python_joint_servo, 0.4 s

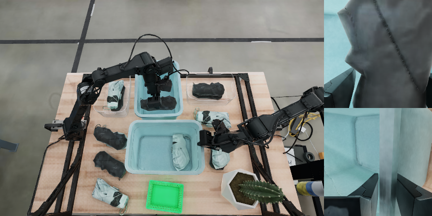R joints 25 70 51 -32 17 109, -88 -149 174, 3 68 -73, -2 -73 -68, 16. L joints 26 128 124 -83 24 22, 120 36 155, -36 -21 -91, -93 0 37, 62. Camera -260 7 934, 41 1 -91, 0 -100 -1
right.servo_j([0.431, 1.214, 0.883, -0.563, 0.304, 1.909])
right.gripper.move(0.016)
left.servo_j([0.448, 2.238, 2.158, -1.452, 0.425, 0.383])
left.gripper.move(0.062)

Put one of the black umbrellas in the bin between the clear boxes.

right.gripper.move(0.000)
left.servo_j([0.461, 2.275, 2.114, -1.411, 0.439, 0.393])
left.gripper.move(0.021)
